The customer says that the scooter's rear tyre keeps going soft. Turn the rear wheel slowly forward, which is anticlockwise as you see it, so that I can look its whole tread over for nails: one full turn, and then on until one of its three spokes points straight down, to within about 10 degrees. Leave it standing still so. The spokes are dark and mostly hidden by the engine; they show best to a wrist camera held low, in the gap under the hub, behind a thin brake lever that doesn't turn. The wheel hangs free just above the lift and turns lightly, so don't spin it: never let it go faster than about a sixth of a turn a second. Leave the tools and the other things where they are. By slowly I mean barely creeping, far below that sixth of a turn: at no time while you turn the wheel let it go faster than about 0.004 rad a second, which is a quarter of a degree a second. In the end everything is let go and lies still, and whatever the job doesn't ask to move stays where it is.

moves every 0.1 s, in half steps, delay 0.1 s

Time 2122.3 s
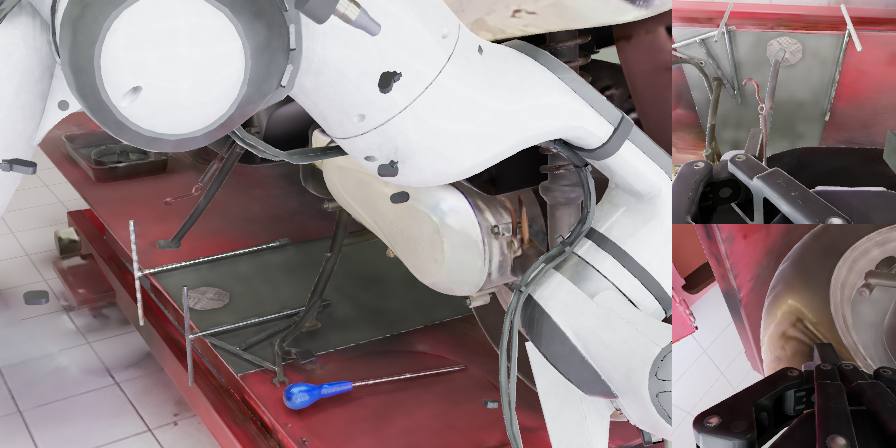C521 R585622450518550585480418553000e481518376 L410566561540589523449501586088e288522474

R518476495503506495500
R518476495503506495500
R518476495503506495500
R518478495503506495500
R518478495503506495500
R518476495503506495500
R518476495503506495500
R518476495503506495500
R518478495503506495500
R518476495503506495500
R518476495504506498500
R518476495503506495500
R518476495503506495500
R518476495503506495500
R518476495504506498500
R518476495503506495500
R518476495503504495500
R518476495503506495500
R518476495504506498500
R518476495503506495500
R519476494504504493500
R519476494503506495500
R519476494505506496500
R518476495503506495500
R518476495503504492500
R519476494503506495500
R519476494505506496500
R519476494503506495500
R519476494503504492500
R519476494503506495500
R519476494505506496500
R519476494503506495500
R519476494503504492500
R519476494503506495500
R519476494505506496500
R519476494503506495500
R519476494503504492500
R519476494503506495500
R519476494505506496500
R519476494503506495500
R519476494503504492500
R519476494503506495500
R519476494505506496500
R519476494503506495500
R519476494503504492500
R519476494503506495500
R519476494505506496500
R519476494503506495500
R519476494503504492500
R519476494503506495500
R519476494505506496500
R519476494503506495500
R519474494503504492500
R519474494503506495500
R519474494505506496500
R519474494503506495500
R519474494503504492500
R519476494503504492500
R519476494503504492500
R519476494503504492500
R519476494503504492500
R519476494503504492500
R519476494503504492500
R519476494503504492500
R519476494503504492500
R519476494503504492500
R519476494503504492500
R519476494503504492500
R519476494503504492500
R519476494503504492500
R519476494503506495500
R519476494505506496500
R519474494503506495500
R519474494503504492500
R519476494503506495500
R519474494505506496500
R519474494503506495500
R519474494503504492500
R519476494503506495500
R519474494504506498500
R519474494503506495500
R519474494503504492500
R519474494503506495500
R519474494503506495500
R519474494503506495500
R519474494503504492500
R519474494503506495500
R519474494503506495500
R519474494503506495500
R519474494503504492500
R519474494503506495500
R519474494503506495500
R519474494503506495500
R519474494503504492500
R519474494503506495500
R519474494503506495500
R519474494503506495500
R519474494503504492500
R519474494503506495500
R519474494503506495500
R519474494503506495500
R519474494503504492500
R519474494503506495500
R519474494503506495500
R519474494503506495500
R519474494503504492500
R519474494503506495500
R519474494503506495500
R519474494503506495500
R519474494503504492500
R519474494503506495500
R519474494503506495500
R519474494503506495500
R519474494503504492500
R519474494503506495500
R519474494503506495500
R519474494503506495500
R519474494503504492500
R519474494503504492500
R519474494503504492500
R519474494503504492500
R519474494503504492500
R519474494503504492500
R519474494503504492500
R519474494503504492500
R519474494503504492500
R519474494503504492500
R519474494503504492500
R519474494503504492500
R519474494503504492500
R519474494503504492500
R519474494503506495500
R519474494505506496500
R519474494503506495500
R519474494503504492500
R519474494503506495500
R519474494505506496500
R519474494503506495500
R519474494503504492500
R519474494503506495500
R519474494504506498500
R519474494503506495500
R519474494503504492500
R519474494503506495500
R519474494503506495500
R519474494503506495500
R519474494503504492500
R519474494503506495500
R519474494503506495500
R519474494503506495500
R519474494503504492500
R519474494503506495500
R519474494503506495500
R519474494503506495500
R519474494503504492500
R519474494503506495500
R519474494503506495500
R519474494503506495500
R519474494503504492500
R519474494503506495500
R519474494503506495500
R519474494503506495500
R519474494503504492500
R519474494503506495500
R519474494503506495500
R519474494503506495500
R519474494503504492500
R519474494503506495500
R519474494503506495500
R519474494503506495500
R519474494503504492500
R519474494503506495500
R519474494503506495500
R519474494503506495500
R519474494503504492500
R519474494503506495500
R519474494503506495500
R519474494503506495500
R519472494503504492500
R519472494503504492500
R519474494503504492500
R519474494503504492500
R519474494503504492500
R519474494504504493500
R519474494504504493500
R519474494503504492500
R519474494503504492500
R518476495502504494500
R518476495502504494500
R518476495502504494500
R518476495503504495500
R518476495503504495500
R518476495503504495500
R518476495503504495500
R518476495503504495500
R518476495503504495500
R518476495503504495500
R518476495503506495500
R518476495504506498500
R518476495503506495500
R518476495503504495500
R518476495503506495500
R518476495504506498500
R518476495503506495500
R518476495503504492500
R518476495503506495500
R518476495505506496500
R518476495503506495500
R518476495503504492500
R518476495503506495500
R518476495505506496500
R518476495503506495500
R518476495503504492500
R518476495503506495500
R518476495505506496500
R518476495503506495500
R518476495503504492500
R518476495503506495500
R518476495505506496500
R518476495503506495500
R518476495503504492500
R518476495503506495500
R518476495505506496500
R518476495503506495500
R518476495503504492500
R518476495503506495500
R518476495505506496500
R518476495503506495500
R518476495503504492500
R518476495503506495500
R518476495505506496500
R518474495503506495500
R518474495503504492500
R518474495503506495500
R518474495505506496500
R518474495503506495500
R518474495503504492500
R518474495503506495500
R518474495505506496500
R518474495503506495500
R519474494503504492500
R519474494503506495500
R519474494505506496500
R519474494503506495500
R518474495503504492500
R518474495503504492500
R518474495503504492500
R518474495503504492500
R518474495503504492500
R518474495503504492500
R518474495503504492500
R518474495503504492500
R518474495503504492500
R518474495503504492500
R518474495503504492500
R518474495503504492500
R518474495503504492500
R518474495503504492500
R518474495503506495500
R518474495503506495500
R518474495503506495500
R518474495503504492500
R519474494503506495500
R518474495505506496500
R518474495503506495500
R519474494503504492500
R518474495503506495500
R519474494503506495500
R519474494503506495500
R519474494503504492500
R519474494503506495500
R519474494504506498500
R519474494503506495500
R519474494503504492500
